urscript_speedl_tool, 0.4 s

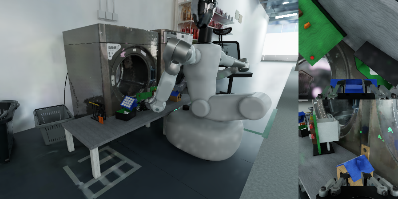R 431 374 1693, -92 37 -15, -16 0 99, 29. L -98 396 1142, -51 31 80, -45 69 -56, 34. Camera 758, 0 29 96, 100 -1 0

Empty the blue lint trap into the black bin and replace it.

speedl(in_tool([0.000, 0.000, 0.000, 0.00, 0.00, 0.00]), a=5) # right
rq_move(180) # right
speedl(in_tool([0.003, -0.001, 0.001, 0.01, 0.00, 0.00]), a=5) # left
rq_move(255) # left
